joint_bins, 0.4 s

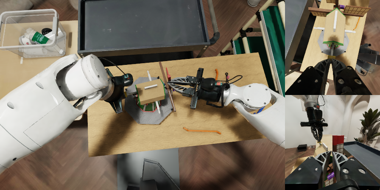R joints 10 -30 -35 -91 86 -19 41, 485 -93 290, 29 94 -20, 95 -30 1, 2. L joints -43 -62 52 -93 -86 39 -40, 457 93 276, 8 -25 -97, -95 -31 0, 1. Camera 308 22 861, 24 -1 -97, -4 -100 0

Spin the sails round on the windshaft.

128 128 128 128 128 128 128 6 122 124 132 130 124 126 124 6
